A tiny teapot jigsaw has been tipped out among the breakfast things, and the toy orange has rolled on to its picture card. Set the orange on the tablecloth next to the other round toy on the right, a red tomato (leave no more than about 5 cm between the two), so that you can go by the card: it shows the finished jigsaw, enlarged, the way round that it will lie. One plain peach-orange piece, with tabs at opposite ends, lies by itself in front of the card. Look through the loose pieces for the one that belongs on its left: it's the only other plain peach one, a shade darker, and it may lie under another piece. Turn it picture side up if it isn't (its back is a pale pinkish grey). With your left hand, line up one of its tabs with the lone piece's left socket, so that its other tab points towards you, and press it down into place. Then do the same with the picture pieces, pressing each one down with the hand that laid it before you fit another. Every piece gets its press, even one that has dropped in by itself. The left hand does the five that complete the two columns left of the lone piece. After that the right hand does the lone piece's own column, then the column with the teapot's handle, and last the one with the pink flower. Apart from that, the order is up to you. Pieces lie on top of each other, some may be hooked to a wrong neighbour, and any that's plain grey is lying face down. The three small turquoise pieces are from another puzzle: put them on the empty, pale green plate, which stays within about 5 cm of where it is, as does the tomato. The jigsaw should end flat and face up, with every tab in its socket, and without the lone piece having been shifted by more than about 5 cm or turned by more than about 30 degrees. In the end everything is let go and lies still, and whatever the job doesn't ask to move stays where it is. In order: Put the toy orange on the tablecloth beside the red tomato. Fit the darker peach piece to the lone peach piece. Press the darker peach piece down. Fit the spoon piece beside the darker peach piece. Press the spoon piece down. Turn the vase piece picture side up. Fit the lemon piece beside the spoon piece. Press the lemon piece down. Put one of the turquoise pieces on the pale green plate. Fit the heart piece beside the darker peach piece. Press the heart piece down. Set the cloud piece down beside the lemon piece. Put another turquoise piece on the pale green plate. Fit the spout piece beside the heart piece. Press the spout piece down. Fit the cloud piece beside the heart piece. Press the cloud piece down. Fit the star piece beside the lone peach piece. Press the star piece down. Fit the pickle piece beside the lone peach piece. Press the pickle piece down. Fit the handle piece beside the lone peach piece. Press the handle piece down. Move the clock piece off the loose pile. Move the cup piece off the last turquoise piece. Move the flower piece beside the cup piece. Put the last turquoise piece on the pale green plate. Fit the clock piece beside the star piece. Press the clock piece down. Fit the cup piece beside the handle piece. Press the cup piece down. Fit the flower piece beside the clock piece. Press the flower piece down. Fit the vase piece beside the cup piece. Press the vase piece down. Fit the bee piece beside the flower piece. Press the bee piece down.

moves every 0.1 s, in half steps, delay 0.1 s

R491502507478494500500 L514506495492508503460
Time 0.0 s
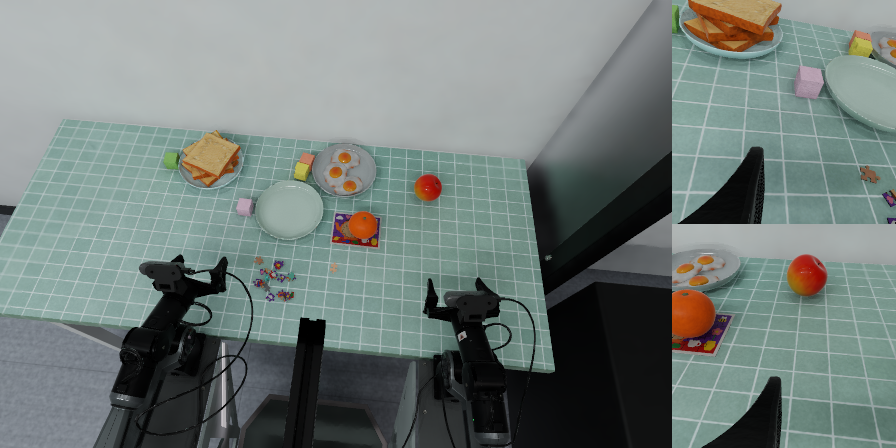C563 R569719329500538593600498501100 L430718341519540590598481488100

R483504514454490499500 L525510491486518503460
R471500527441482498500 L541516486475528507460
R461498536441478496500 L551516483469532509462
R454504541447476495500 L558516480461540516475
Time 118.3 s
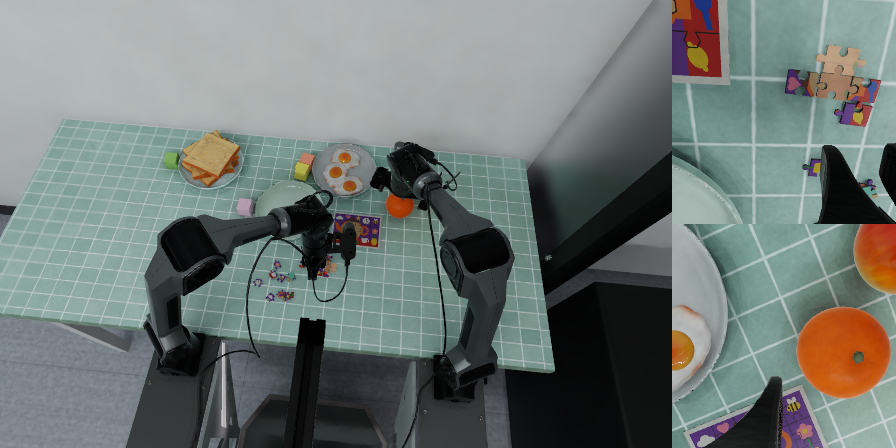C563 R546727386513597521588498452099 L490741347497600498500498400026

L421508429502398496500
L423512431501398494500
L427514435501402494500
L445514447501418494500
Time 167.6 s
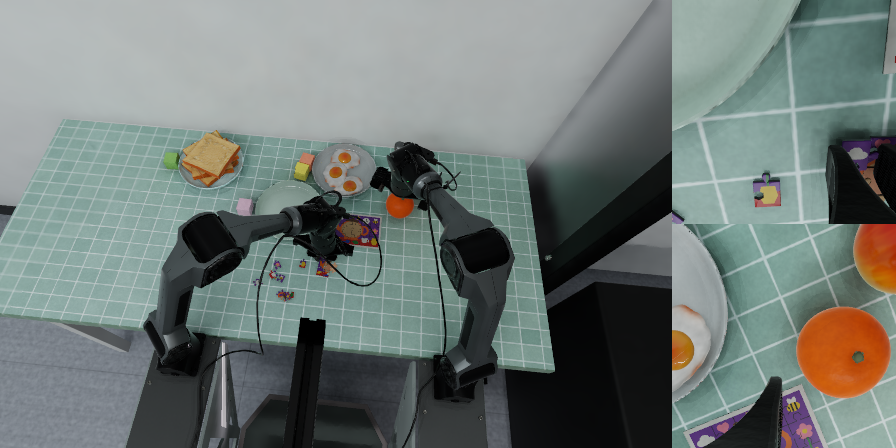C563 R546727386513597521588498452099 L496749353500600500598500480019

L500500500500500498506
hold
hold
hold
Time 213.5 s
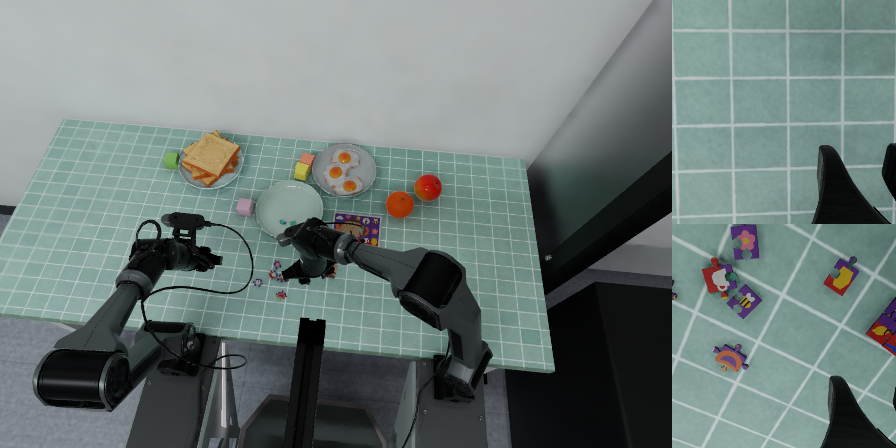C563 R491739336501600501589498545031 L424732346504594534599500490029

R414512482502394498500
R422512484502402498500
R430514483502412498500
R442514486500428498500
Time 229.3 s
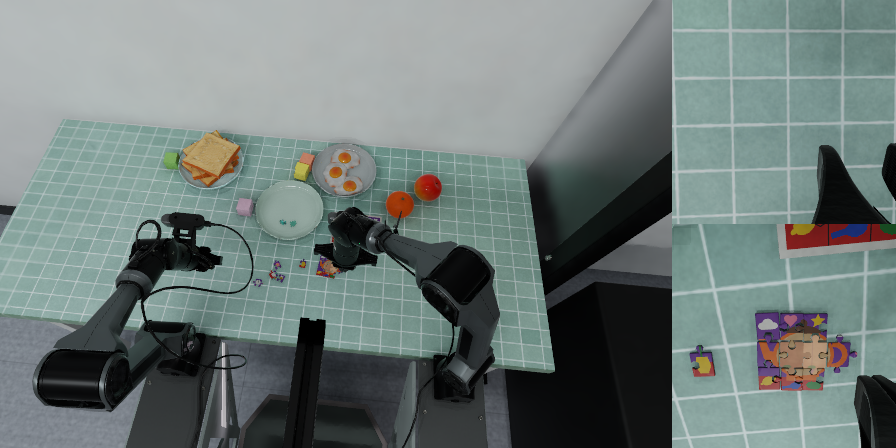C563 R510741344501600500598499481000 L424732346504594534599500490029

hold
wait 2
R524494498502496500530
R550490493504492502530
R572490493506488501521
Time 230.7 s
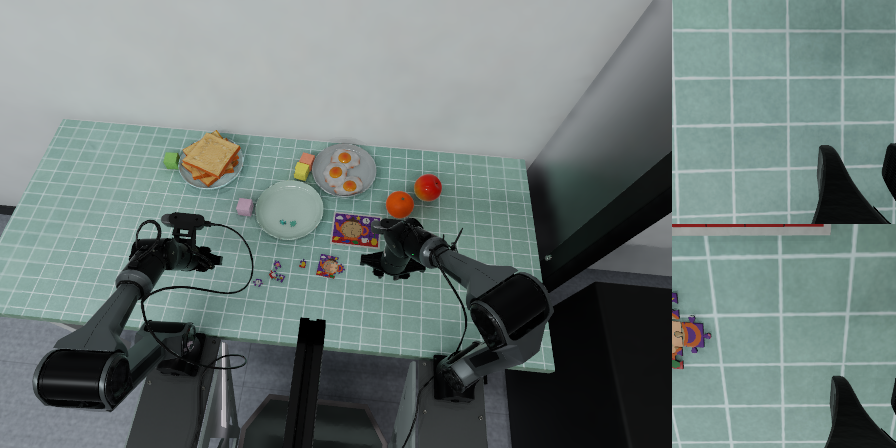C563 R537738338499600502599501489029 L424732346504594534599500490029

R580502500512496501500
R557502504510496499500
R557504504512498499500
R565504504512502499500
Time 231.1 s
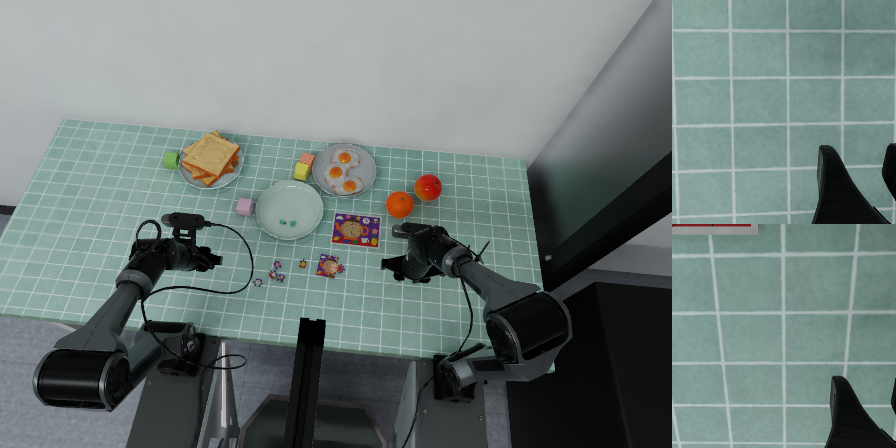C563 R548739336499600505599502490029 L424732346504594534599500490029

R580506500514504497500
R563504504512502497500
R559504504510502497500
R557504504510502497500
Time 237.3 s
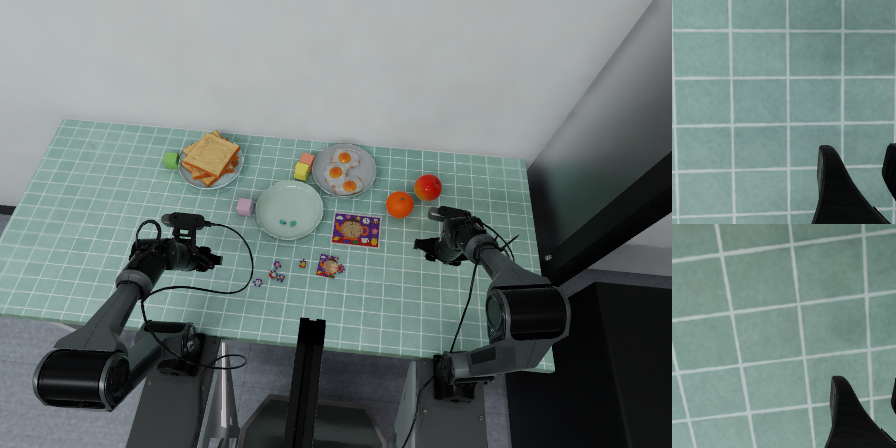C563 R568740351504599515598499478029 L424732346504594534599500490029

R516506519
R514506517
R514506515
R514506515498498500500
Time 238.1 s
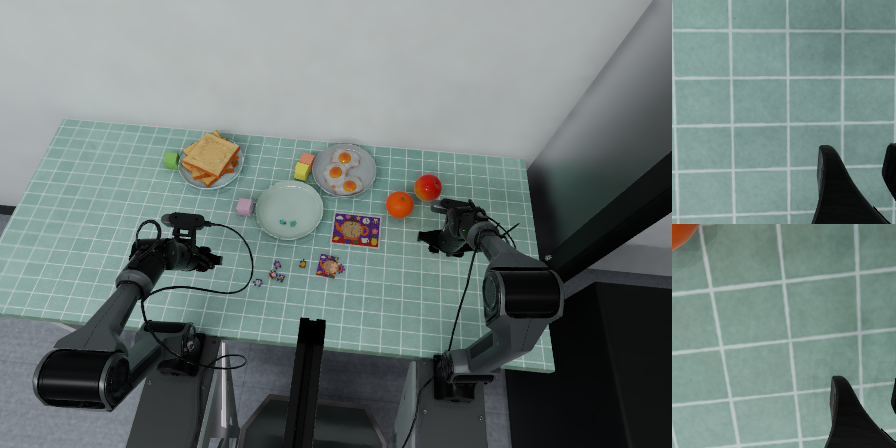C563 R571742356504599513598499480029 L424732346504594534599500490029

R506502499
R506500499
R506500499
R504500500
hold
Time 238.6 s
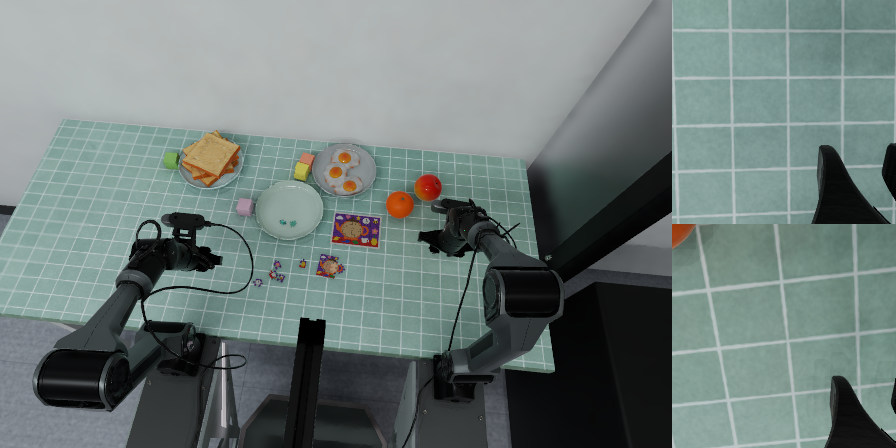C563 R572742356504599513598499480029 L424732346504594534599500490029

hold
hold
R495494494502486498500
R489486489504472498500
R480484482504454498500
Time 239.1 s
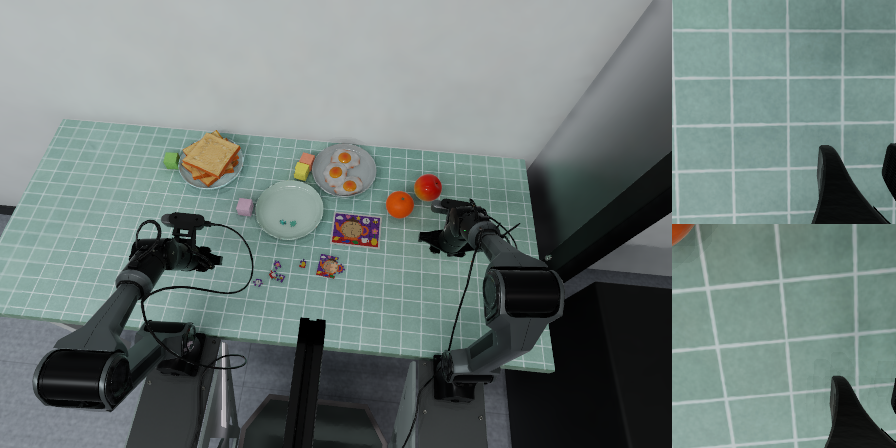C563 R572742356504599513599499483029 L424732346504594534599500490029

R471484475504444498500
R465490469502432498500
R462492466502426496500
R460496466502420496500
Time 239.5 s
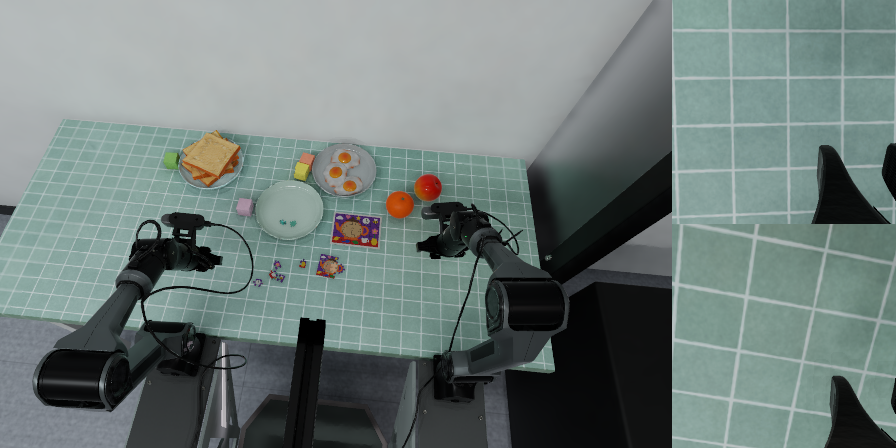C563 R568740353500599516599498514029 L424732346504594534599500490029

R460500464500420496500
R462504466500424498500
R464508465498428498500
R469512471498438500500
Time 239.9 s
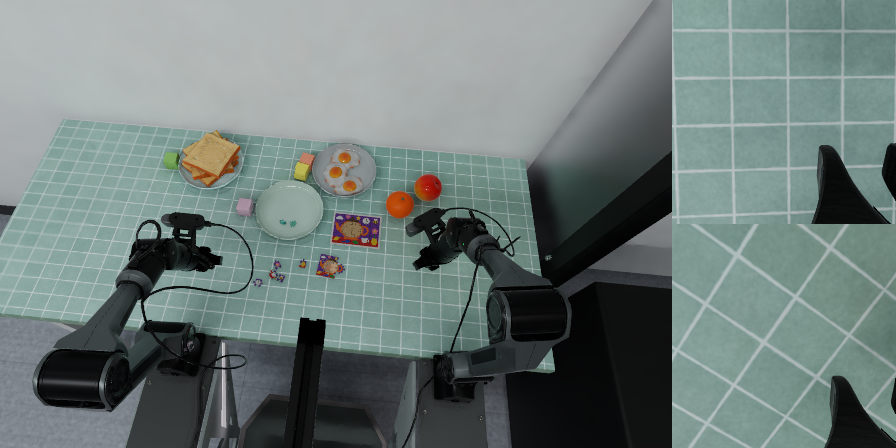C563 R564740349496599515587497549029 L424732346504594534599500490029

R471516475496446500500
R480512482496466500500
R489510487496482500500
R493508489496494498500
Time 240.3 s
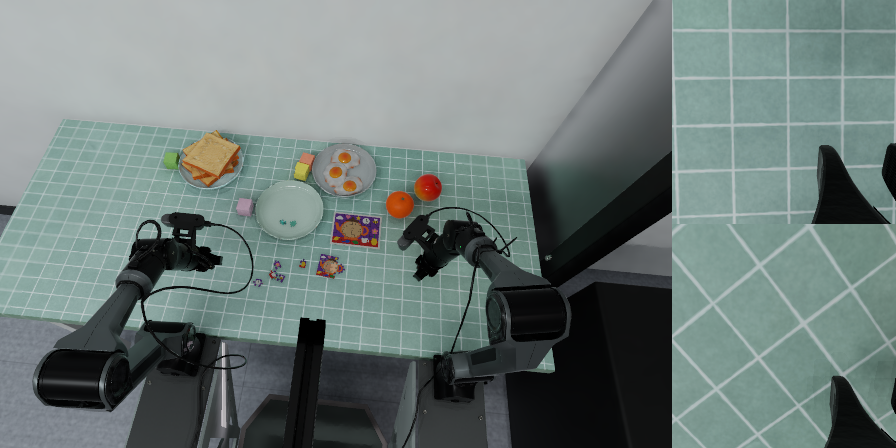C563 R560741346491599512567497574029 L424732346504594534599500490029

R495506488
R495506490
R497506490
R499504492
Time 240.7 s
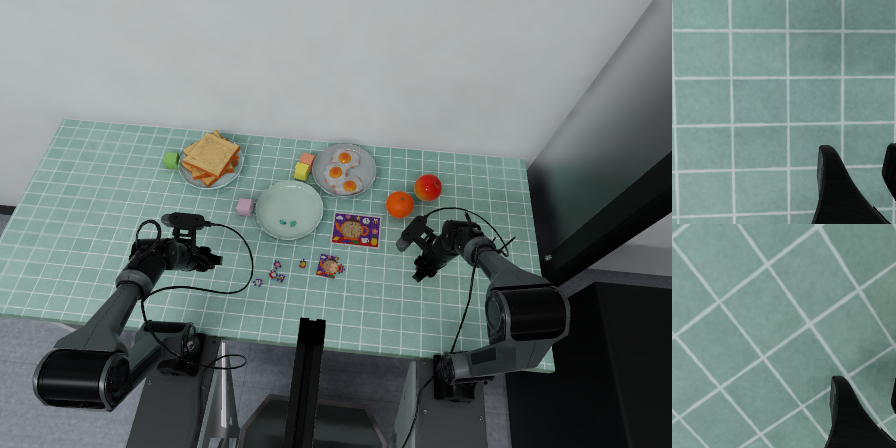C563 R559742346491599511566497575029 L424732346504594534599500490029

R499504494
hold
hold
hold
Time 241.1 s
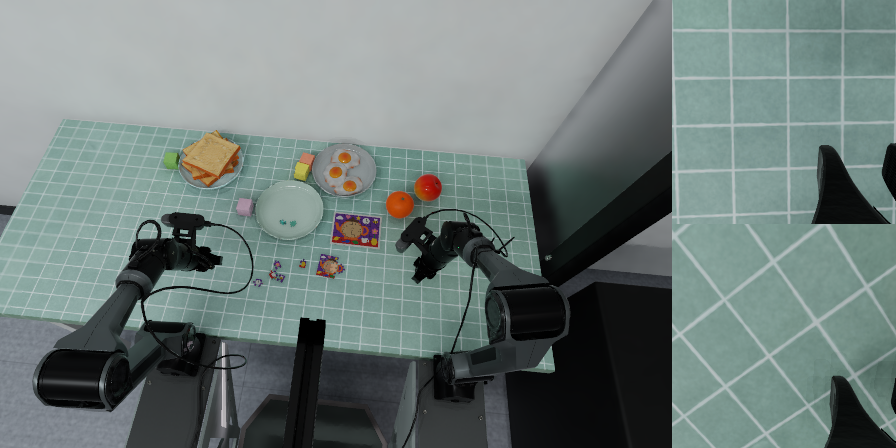C563 R559742345491599510566498575029 L424732346504594534599500490029

hold
R501492494502514502500
R501486488504528502500
R500482482504546502500
R500480482506558501500
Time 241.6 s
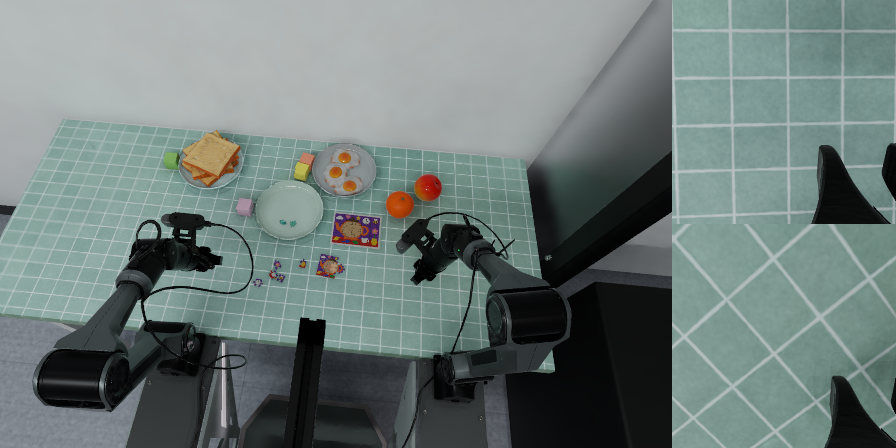C563 R559742343492599510573499569029 L424732346504594534599500490029

R500484478506570501500
R500486476504576504500
R500492476504578504500
R500494476507578505500
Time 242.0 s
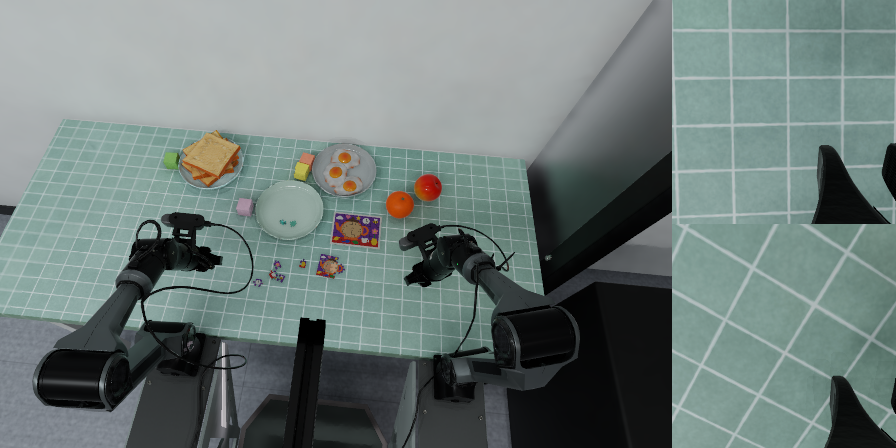C563 R559741338496599512591498542029 L424732346504594534599500490029

R500498476504574504500
R500502480506570503500
R499506486504558504500
R499510490502550502500
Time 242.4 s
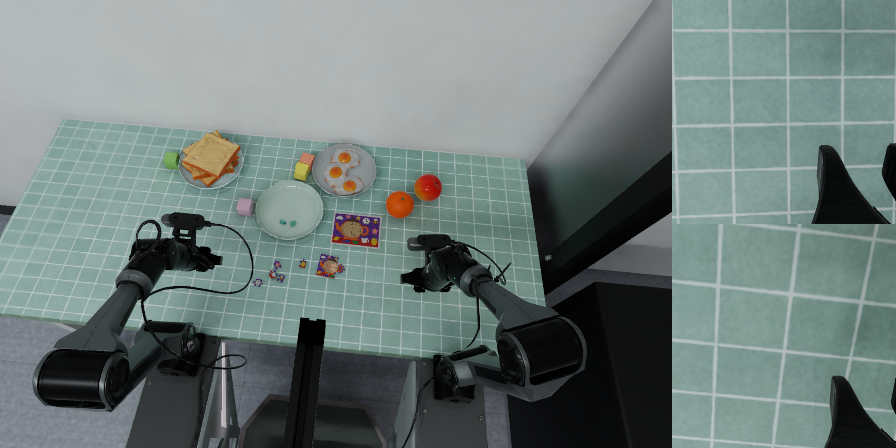C563 R559742332502599511600498497029 L424732346504594534599500490029

R498504500504530502500
R497500506504516502500
R497498508504504502500
R497498508
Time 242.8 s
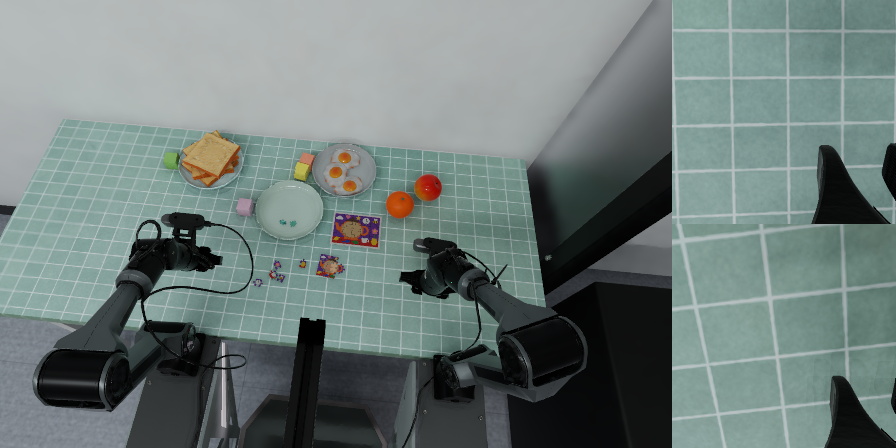C563 R559743330504599511598498480029 L424732346504594534599500490029

R497498508
R497498508
R499498506
R499498506
hold
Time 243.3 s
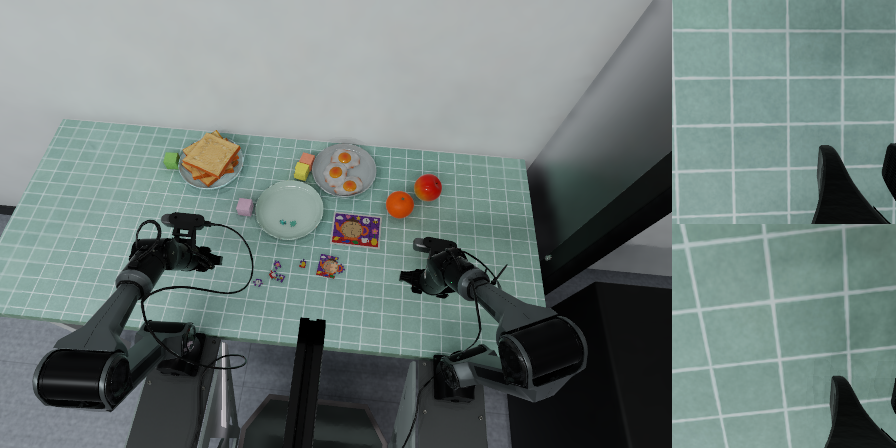C563 R559743331504599512598499480029 L424732346504594534599500490029

hold
hold
R506492516502490500500
R509486529502482500500
R515482547500470498500
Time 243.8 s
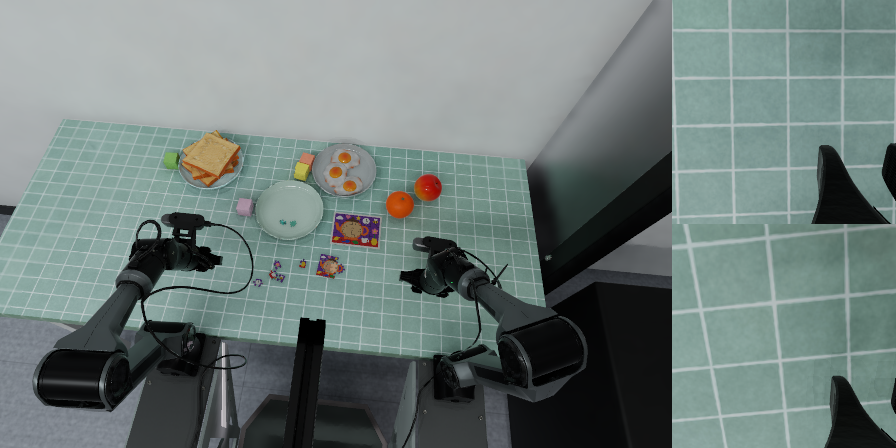C563 R559742332504599513599498483029 L424732346504594534599500490029

R518484557498466498500
R522486564496454498500
R527490570494446499500
R527492574494440499500
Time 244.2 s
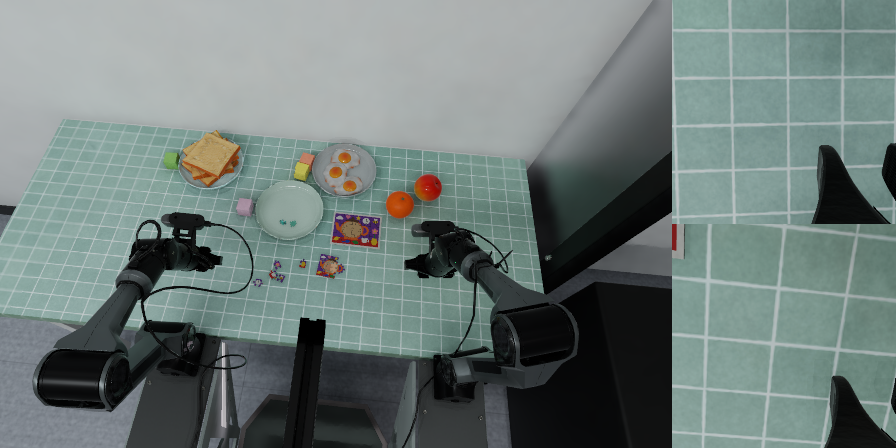C563 R562740343502599514600497505029 L424732346504594534599500490029

R527494574494436499500
R527498574496434500500
R527500574498430500500
R525502568500434502500
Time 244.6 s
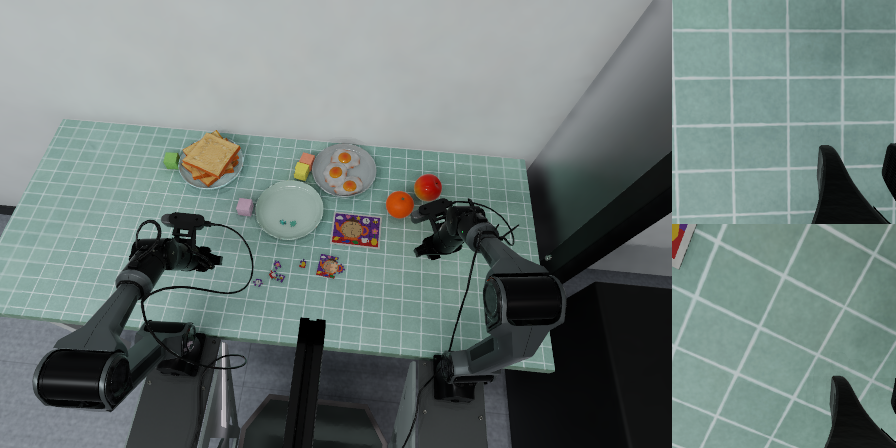C563 R567740354499599513593496536029 L424732346504594534599500490029

R522504560500438502500
R519508550500448504500
R516512543498454504500
R509508525498472504500
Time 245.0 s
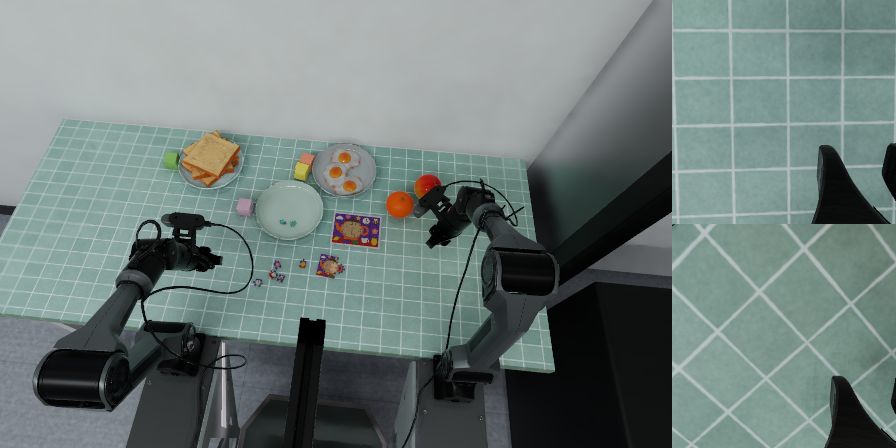C563 R571742366494599512572496569029 L424732346504594534599500490029

R503502510498488504500
hold
R498496500
R500496500
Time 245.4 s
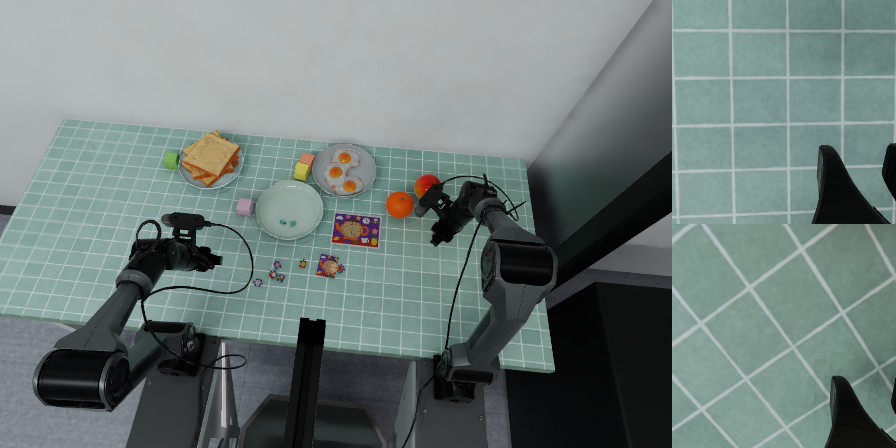C563 R572743369492599512565496576029 L424732346504594534599500490029

R500496498
R500496498
hold
hold
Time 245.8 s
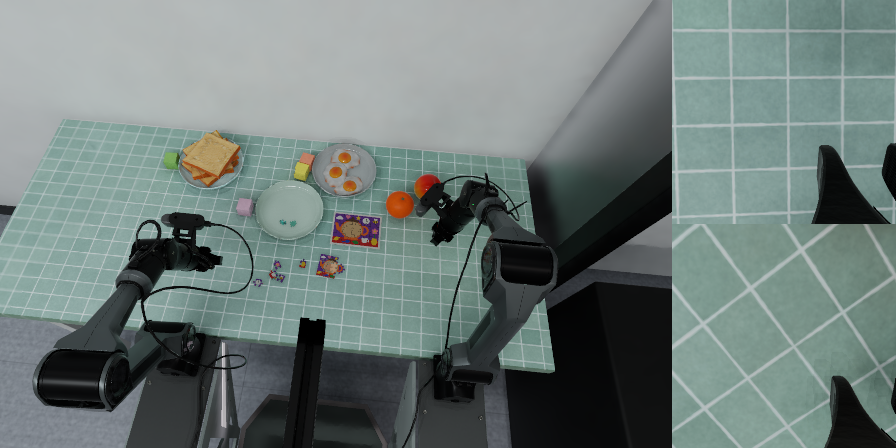C563 R572742369491599511566498575029 L424732346504594534599500490029

hold
hold
L510500499496516500500
L520502498494530501500
L536506494488554503500
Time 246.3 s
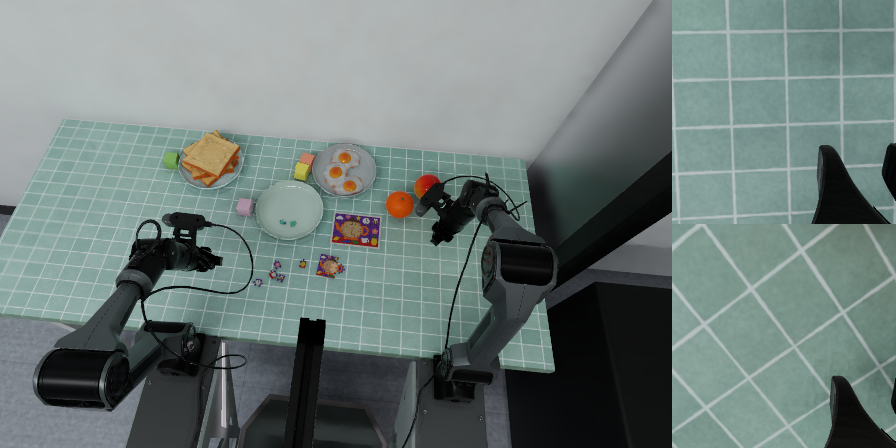C563 R572742369491599511566498575029 L424732346504594534599500488029

L550508493486568503500
L561512490483588508500
L571516489481600510500
L575520487481608514500
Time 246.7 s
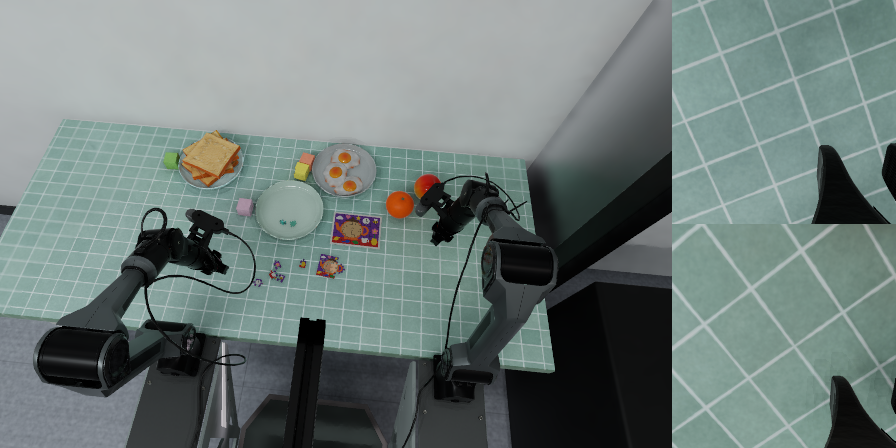C563 R572742369491599511566498575029 L432734345512597523586501449029

L575522487483610516500
L575524485486610519500
L569524485490610521500
L561524486494602523500
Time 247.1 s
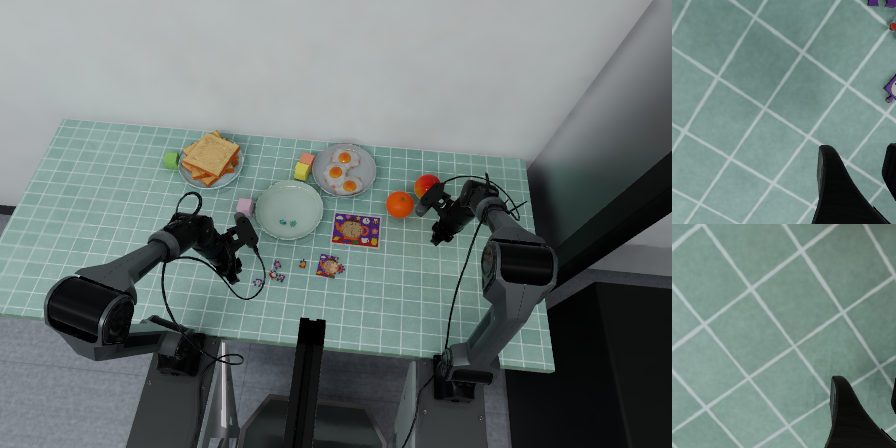C563 R572742369491599511566498575029 L445738344513599506542500409029

L553524489496594522500
L541522490498576518500
L533520493499562514500
L517518490499538510500
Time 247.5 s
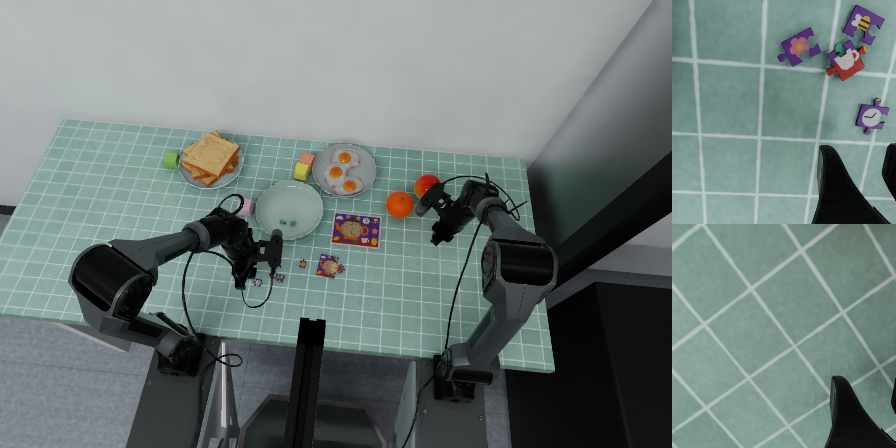C563 R572742369491599511566498575029 L454742343503600500494500400029

L507518489501520506500
L501518490500508502500
L499518490
L497514492
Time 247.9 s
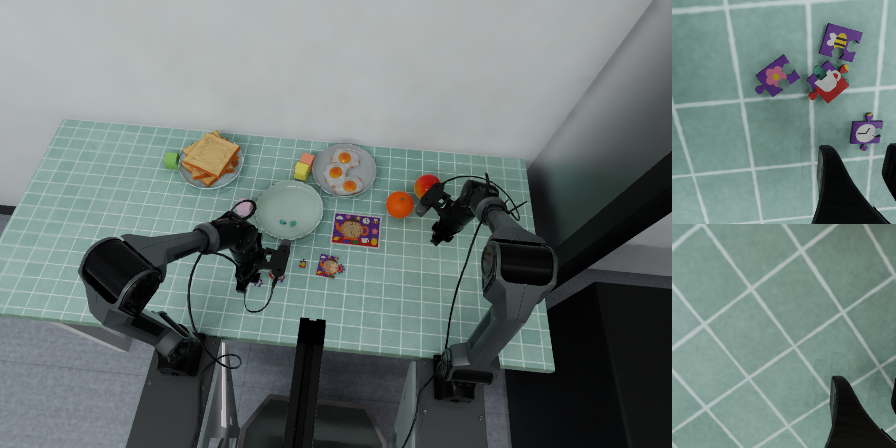C563 R572742369491599511566498575029 L456745341500600499482499402029

L499508494
L499506494
L500504496
L498504496
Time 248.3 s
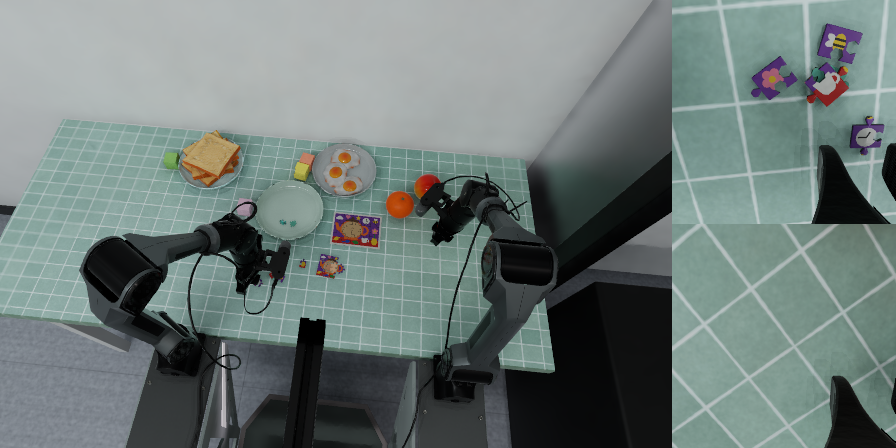C563 R572742369491599511566498575029 L456746341500600499481499402029

L498504496
L498504496
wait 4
L500506496
L499510494
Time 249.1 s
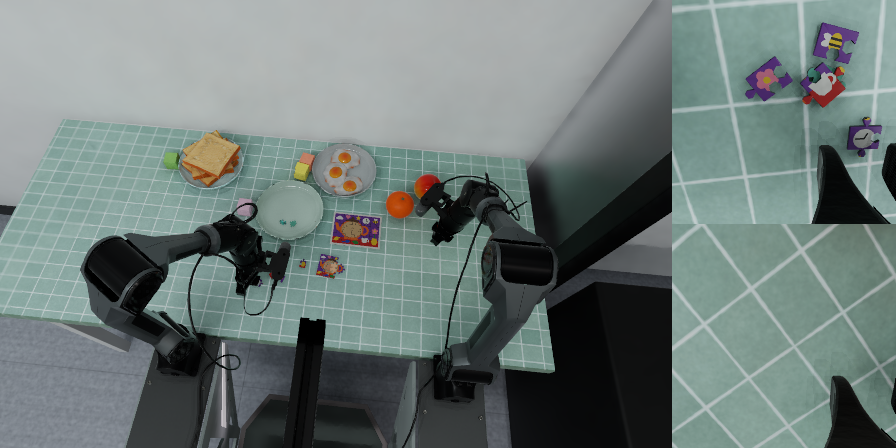C563 R572742369491599511566498575029 L456746340500600499481499402029

L499510494502498502500
L499510494
L499512494
L499512494
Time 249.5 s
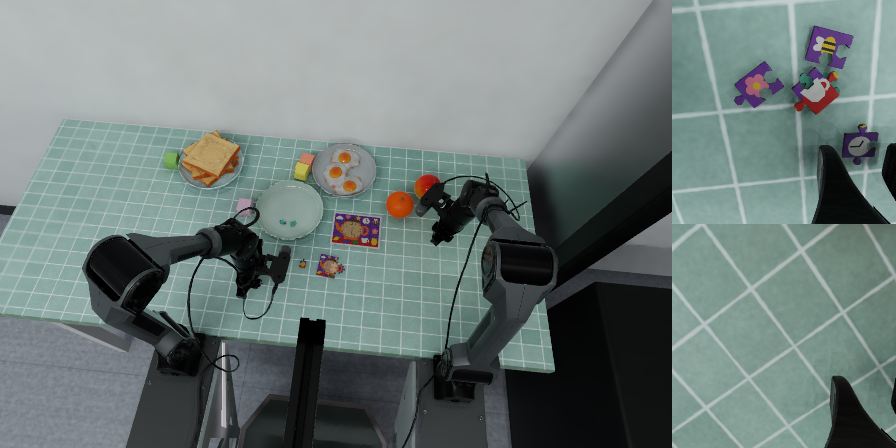C563 R572742369491599511566498575029 L456748339500600499481499402029

L499512494
L500508498
L500504500
hold
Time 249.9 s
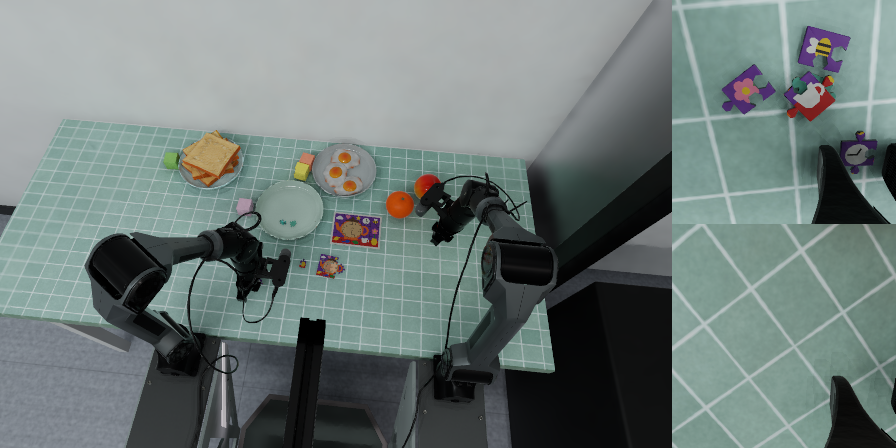C563 R572742369491599511566498575029 L455750338499600499481499402029

hold
L500502500500500500487
L500502500500500500487
L500502502500498498492
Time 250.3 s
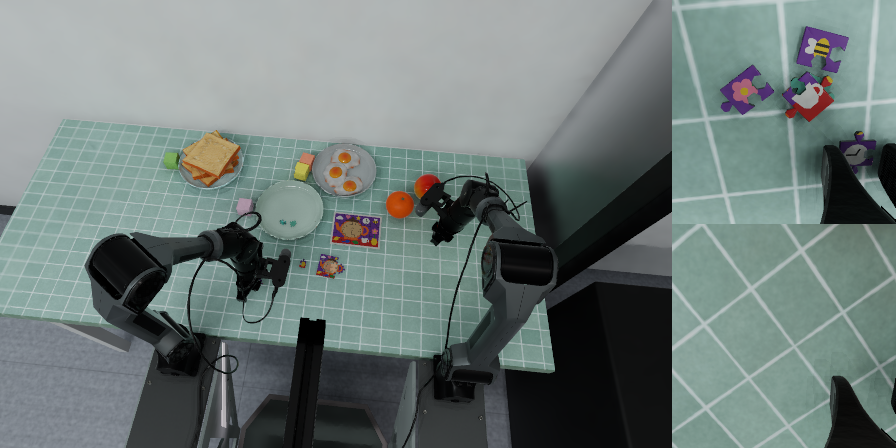C563 R572742369491599511566498575029 L455750338499600499481499402021

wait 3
L500496502
L500492502
L500482502
L500472500
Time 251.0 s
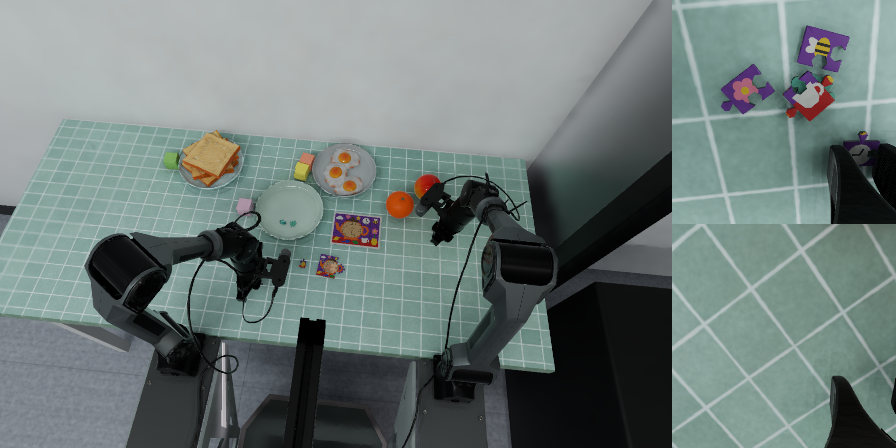C563 R572742369491599511566498575029 L455750338499600499481499402018

L502460500
L502452502
L502460500
L500474498
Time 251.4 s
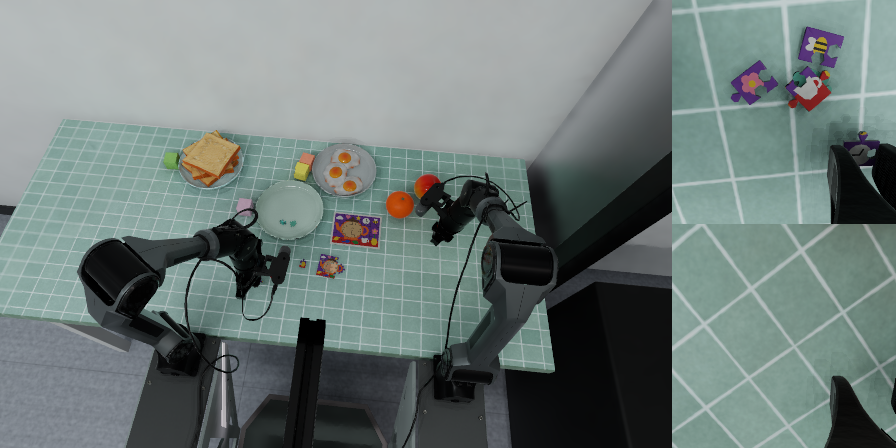C563 R572742369491599511566498575029 L456746338500600500481500402018

L500482498
L500484500
L500486500
L500486500
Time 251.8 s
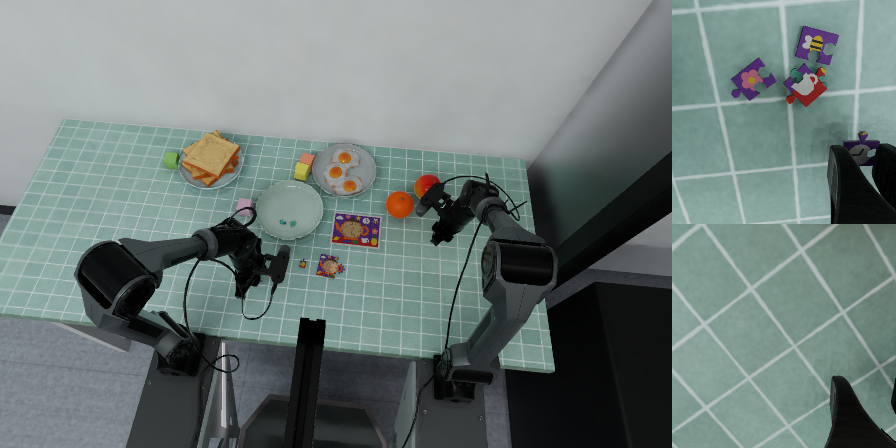C563 R572742369491599511566498575029 L456745338500600499481499402018

L500488500
L500492500
hold
hold
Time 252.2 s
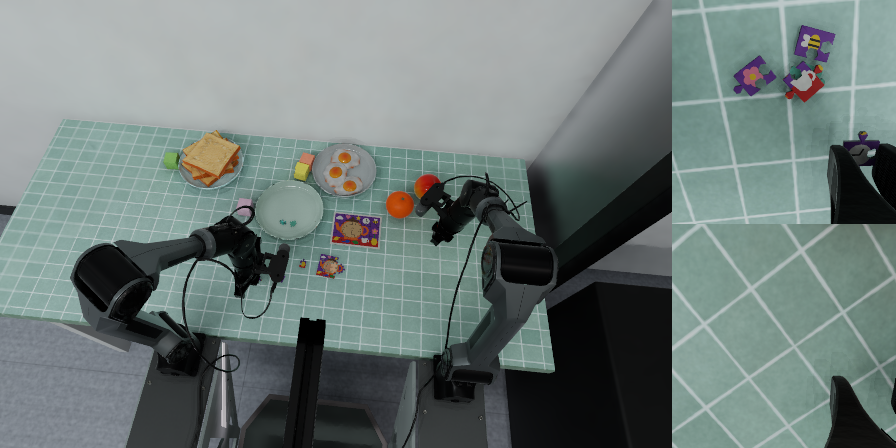C563 R572742369491599511566498575029 L456743338500600500481500402018

hold
hold
L551492503
L599484504
L635502505
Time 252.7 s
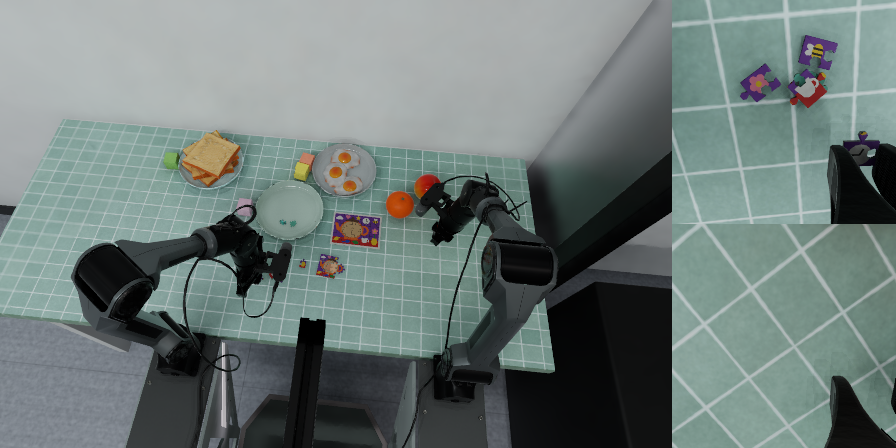C563 R572742369491599511566498575029 L460742339501600500481500402018

L643524500
L592542497
L544548496
L510544497
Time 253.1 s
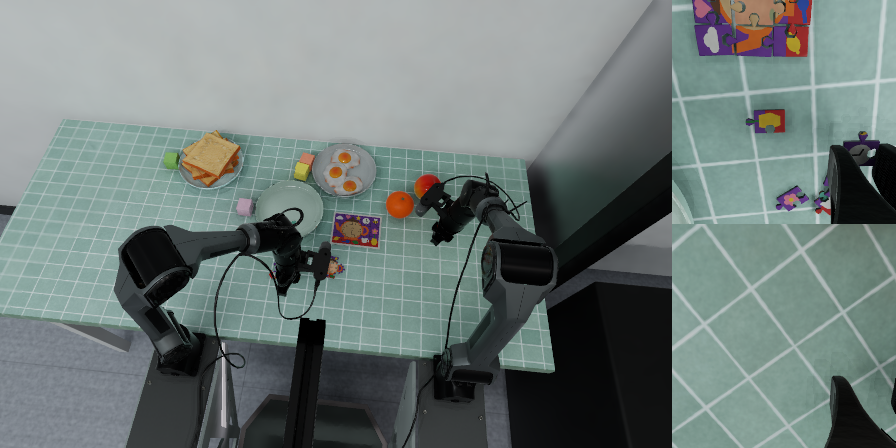C563 R572742369491599511566498575029 L479744339500600499481500402018

L504536500
L502526500
L500520498
L498516496
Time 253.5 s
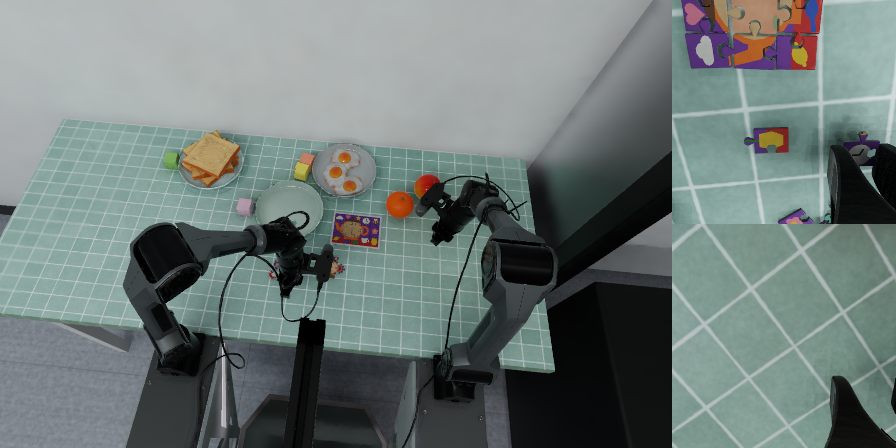C563 R572742369491599511566498575029 L480747340500600499482499402018

L498514496
L498514496
L498512496
L498506498
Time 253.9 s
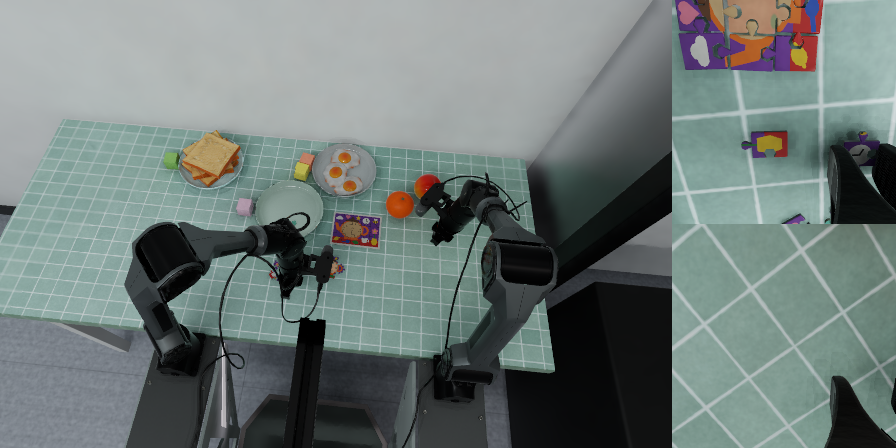C563 R572742369491599511566498575029 L480749339500600499482499402018

hold
hold
hold
L500500500500502500507
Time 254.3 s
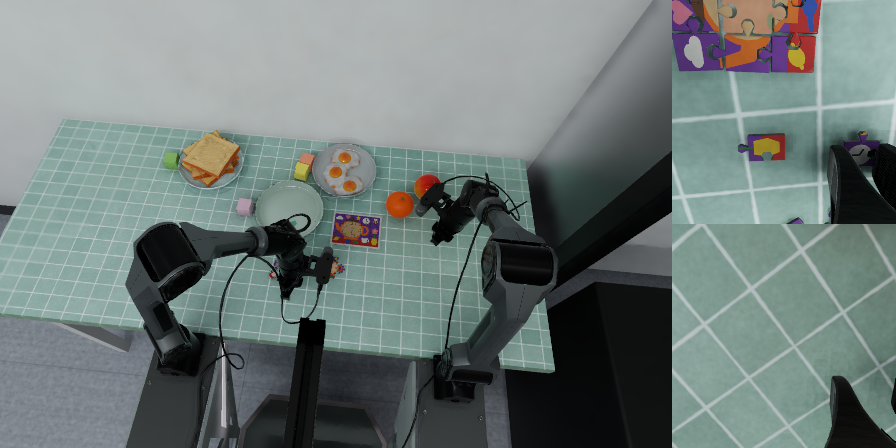C563 R572742369491599511566498575029 L480749339500600499482499402018

L500500500500502500507
L500500500500502500505
hold
hold
